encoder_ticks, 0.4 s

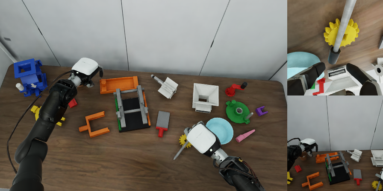R joints -12 -59 34 -19 -76 -4 -1, 402 -246 62, 58 -14 -80, 42 90 15, 36, tips -6 128 181, -7 183 178, -16 123 108, -30 128 112, -51 130 118. L joints -49 30 -24 24 46 1 -34, 608 196 90, -3 -19 -98, 85 -52 8, 40, tips 49 130 169, 45 189 164, 39 129 100, 54 131 101, 76 130 103. Camera 102 -56 1005, 44 4 -90, 8 -100 0
1912,1377,2431,1830,1188,2003,2036,36,-6,128,181,-7,183,178,-16,123,108,-30,128,112,-51,130,118,1494,2392,1770,2317,2577,2065,1658,40,49,130,169,45,189,164,39,129,100,54,131,101,76,130,103

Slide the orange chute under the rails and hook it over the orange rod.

1912,1377,2431,1830,1188,2003,2036,44,-5,128,181,-7,182,178,-16,123,108,-30,128,112,-51,130,118,1457,2367,1748,2376,2585,2064,1648,37,49,130,169,45,189,164,39,129,100,54,131,101,76,130,103
